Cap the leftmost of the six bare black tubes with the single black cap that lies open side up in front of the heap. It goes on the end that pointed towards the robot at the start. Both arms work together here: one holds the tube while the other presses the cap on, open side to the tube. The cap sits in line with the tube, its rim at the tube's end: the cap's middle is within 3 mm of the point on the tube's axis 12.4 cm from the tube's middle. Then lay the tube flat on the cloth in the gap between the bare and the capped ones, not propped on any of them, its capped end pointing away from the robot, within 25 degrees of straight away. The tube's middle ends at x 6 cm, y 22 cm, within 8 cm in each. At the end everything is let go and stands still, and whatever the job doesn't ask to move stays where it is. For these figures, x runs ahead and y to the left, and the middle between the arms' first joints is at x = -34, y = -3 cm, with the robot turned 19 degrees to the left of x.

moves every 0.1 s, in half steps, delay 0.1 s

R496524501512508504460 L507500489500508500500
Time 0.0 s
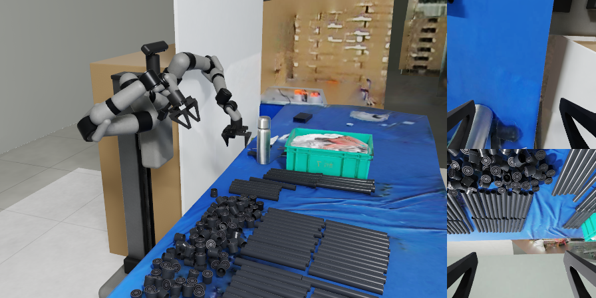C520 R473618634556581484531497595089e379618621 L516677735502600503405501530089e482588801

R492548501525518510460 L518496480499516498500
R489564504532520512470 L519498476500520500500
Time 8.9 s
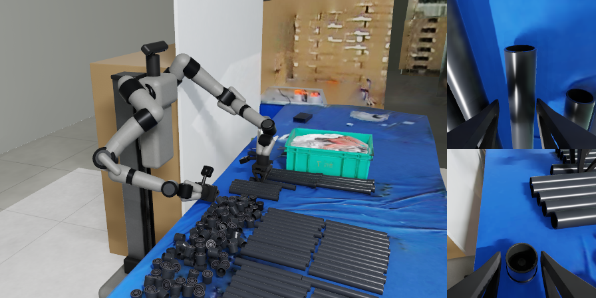C520 R491703665545537581587501451041e383656640 L543707694499600501547500588039e503619753

L504500501
L504500501
L504500501
L504500501
hold
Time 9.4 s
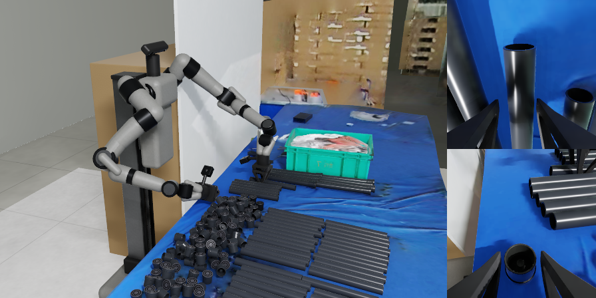C520 R491703665546537581587500451041e383656640 L544707694499600501547500588039e503619753

hold
hold
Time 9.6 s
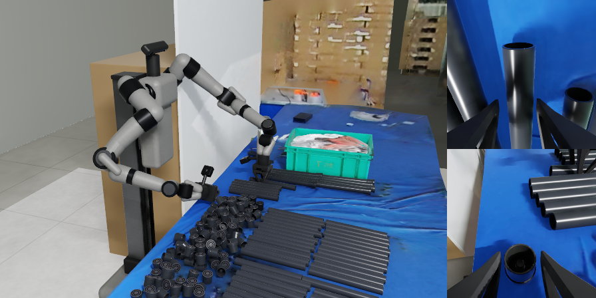C520 R491703665546537581587500451041e383656640 L544707694499600501547500589039e503619753

hold
R500500500500500500460 L500500500500498500460
R500500500500500500460 L500500500500500500460
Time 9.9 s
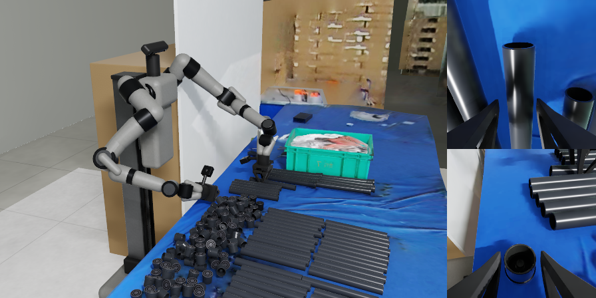C520 R491703665546537581587500451035e383656640 L544707694500600501546500589031e503619753

R500500500500500500471 L498500501502500499476
R500502500500500500471 L498500501502500499477
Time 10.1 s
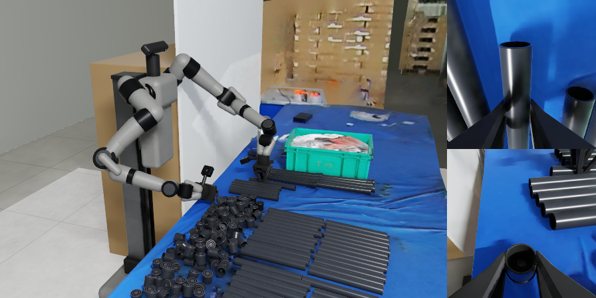C520 R491703665546537581587500451030e383656640 L544707694500600500546500589023e503619753

R500502500500500500471 L498500501500500500477
L501498502500500500478
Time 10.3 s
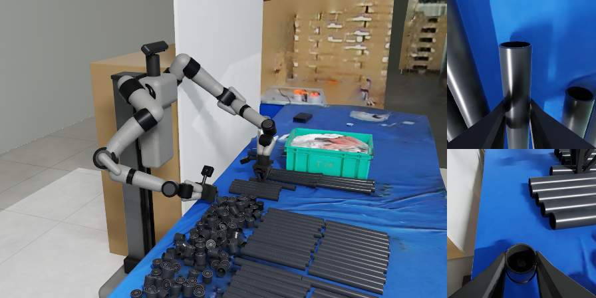C520 R491703665546537581587500451030e383656640 L544707694500600501546500589023e503619753

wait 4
R498484501 L499470498
R500470500 L499440498
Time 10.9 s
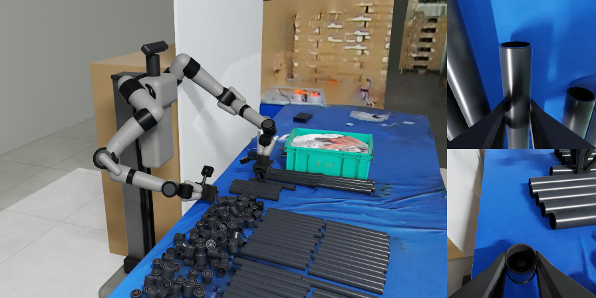C520 R491703665546537581587500451030e383656640 L543706694498600500546501589023e503618753

R498468501 L509438501
R499474503503500509490 L505438492488502491490
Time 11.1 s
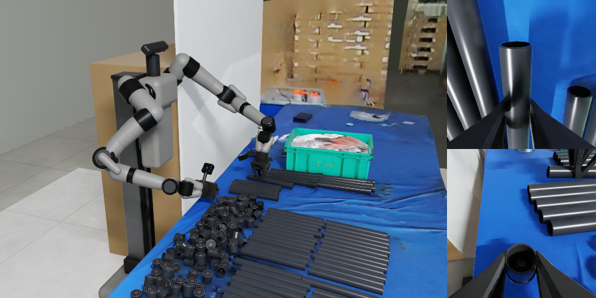C520 R492700666546537581587499451030e383655640 L542701693497600499546502589023e503616755

R499472509508500521490 L483442483479504489490
R500476506505498513490 L481462490483504494490
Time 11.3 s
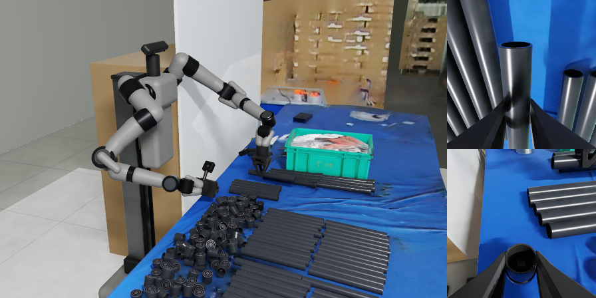C520 R492698666545537581586505450030e383654639 L542695691501600494547505588023e503613759

R503480503505498515490 L488474490479504490490
R505482509510498526490 L479476478472504487490
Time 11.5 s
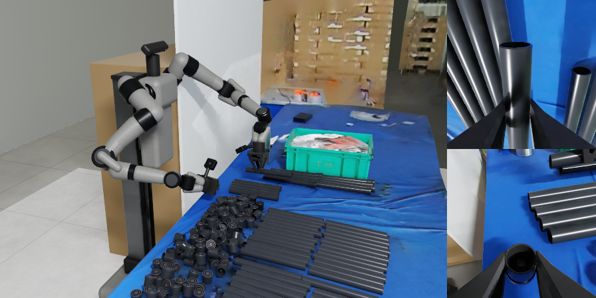C520 R492696666543538582586510450030e383653637 L540691689504599487549510587023e503611765

R507478512510496528490 L464474471468506488490
R509478514511496526490 L461486476469506490490
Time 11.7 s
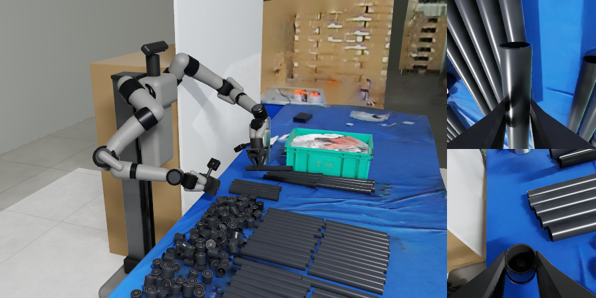C520 R493694667540540583584520450030e385653635 L538686685509596475551517584023e501611770

R507484512511498530490 L466486476468506488490
R507484512511498530490e538484469 L466482476468506488490
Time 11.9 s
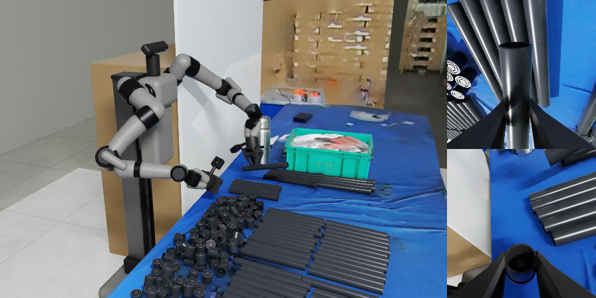C520 R494693668536540584582531451030e389652633 L534684681512592464554524580023e499612776

R510482509512498527490e540482470 L463480473468508488490
R510486505510498528490 L464480473467508486490
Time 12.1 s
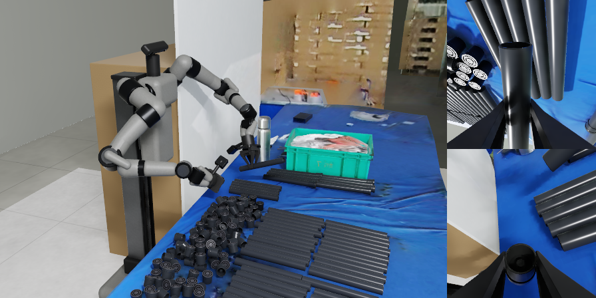C520 R495691670530539587578541454030e392651630 L531681678516587452558531576023e497613780

R510490503508500529490 L464482473466508489490
R512484509510500528490 L462482471466508489490
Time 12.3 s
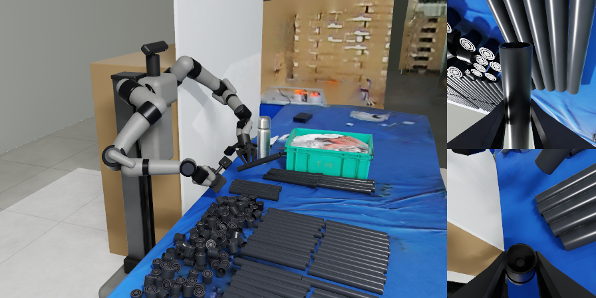C520 R496691670526540588573551455030e397650628 L527678675519579442561537570023e495615783

R509484507508498516490 L476492486481504494490
R511482507509498512490 L476492486483504495490
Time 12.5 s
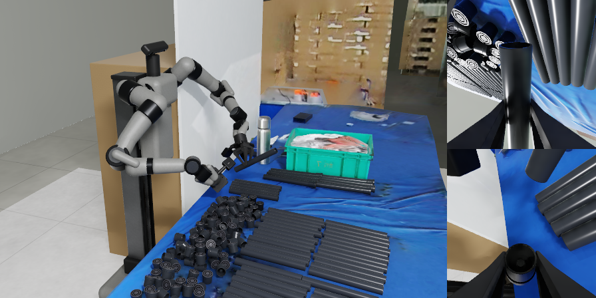C520 R497690671523540589568558456030e400649627 L524676672520572433564542564023e493617786

R508486510511498517490 L480486480480504492490
R509484512509498518490 L473484478480506492490
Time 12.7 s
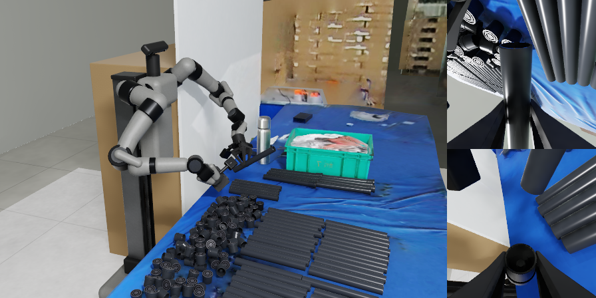C520 R497690671521540590565563457030e403649626 L523675670521567429566544561023e492618787

R508486505505500509490 L479496490488504496490
R508486505 L486496492490504497490
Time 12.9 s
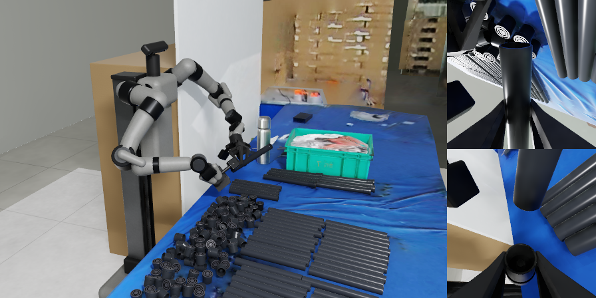C520 R499689672518539590562567459030e405649626 L520674668521562425568546557023e491619787

R507490506503500503490 L488494491488504496490
R507490506 L485492488488504496490
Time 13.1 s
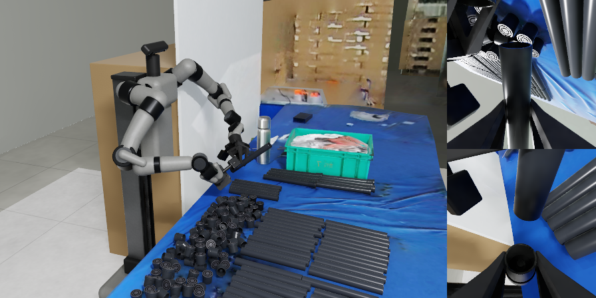C520 R499688672518538590562567459030e406649626 L520673668522559423569547555023e491620788

R507490506503498503490 L484496491490502497490
R504492505 L488494491492502496490
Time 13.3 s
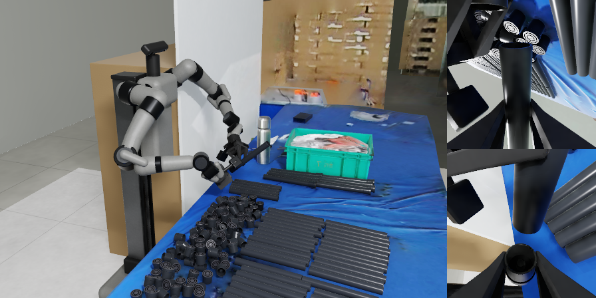C520 R500687673518538591561568459030e408649626 L519672666522556420570548553023e490621788

R505492502 L486494492493504498490
R505492502 L489494493493504498490
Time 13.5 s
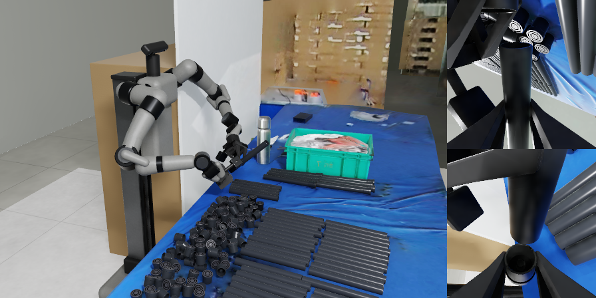C520 R501687673518538591561568459030e409649626 L518672666522554419570548552023e490622788

R504492505503500503490 L488494491490502497490
R499494504 L490498495495502498490
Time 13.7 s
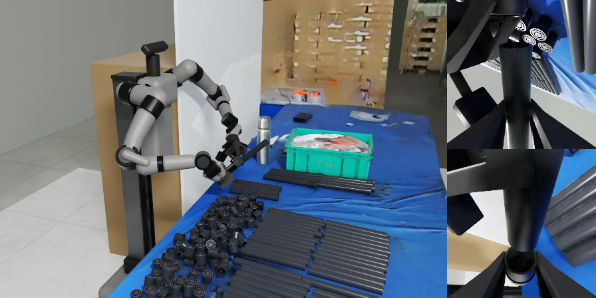C520 R502686673518538591561568460030e409649626 L517671665522552418571549550023e490622788

R499496503 L491502499
R499496503 L496500499
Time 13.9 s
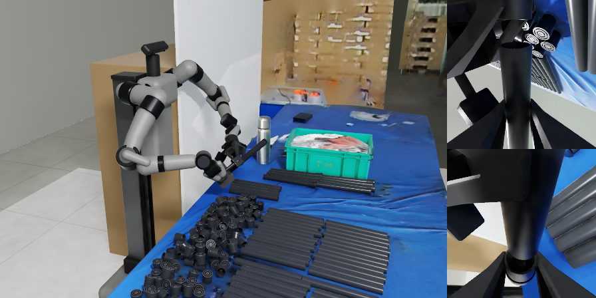C520 R502686673517538591561569460030e410649626 L517671665523551417571549550023e489623788

R499496503
R497496503
R497498503
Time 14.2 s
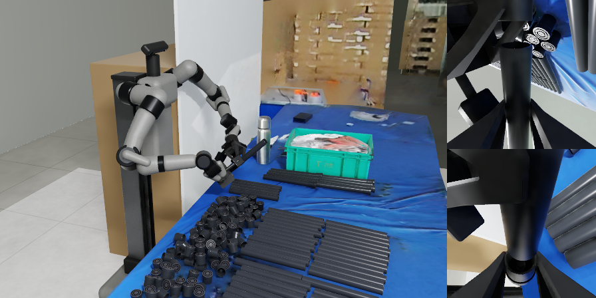C520 R502686673517538591560569460030e410649626 L517671665522551417572549549023e489623788

hold
hold
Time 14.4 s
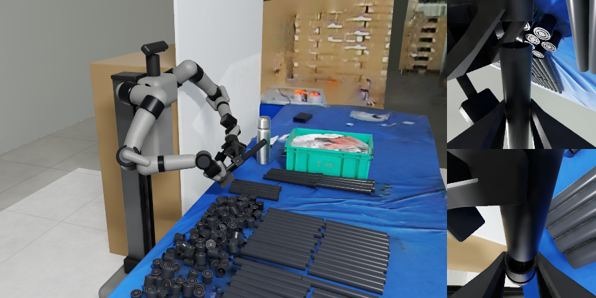C520 R502686673517538591560569460030e410649626 L516671665522551417572549549023e489623788

hold
R508492497
R515486495504502499490
R521482492
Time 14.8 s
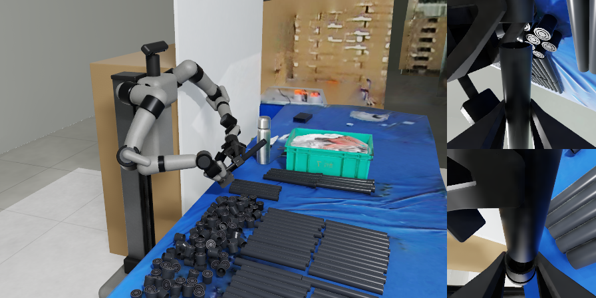C520 R502685673517537591560570461030e410649626 L516671665522551417572549549023e489623788

R515484495
R511488494
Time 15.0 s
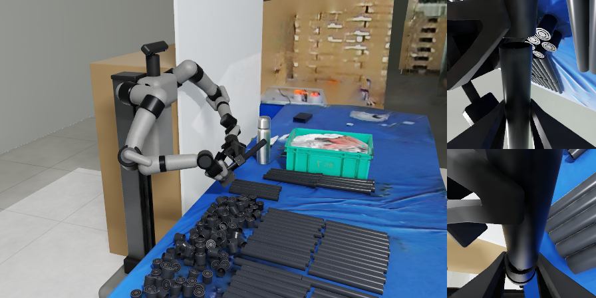C520 R504684673518536592560570461030e411649626 L516671665522551417572549549023e489623788

R506494498
R506494498
